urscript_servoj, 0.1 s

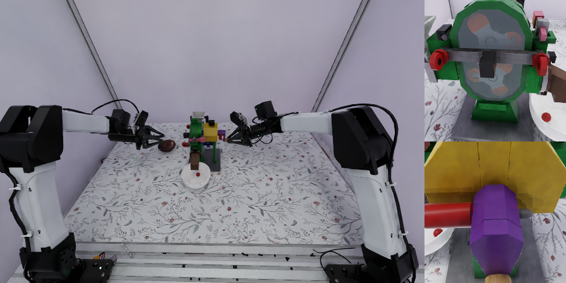R joints 23 130 100 -16 -55 -44, 453 -56 135, 2 91 -41, 100 -2 1, 16. L joints 0 121 82 -25 78 65, 434 238 162, 9 -98 -19, -100 -9 0, 33. Camera -74 2 598, 74 3 -67, 2 -100 -2
servoj([0.4015, 2.2772, 1.7434, -0.2727, -0.9670, -0.7625]) # right
rq_move(211) # right
servoj([-0.0024, 2.1105, 1.4332, -0.4430, 1.3626, 1.1280]) # left
rq_move(166) # left

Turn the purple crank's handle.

servoj([0.4012, 2.2792, 1.7485, -0.2796, -0.9677, -0.7645]) # right
rq_move(214) # right
rq_move(164) # left
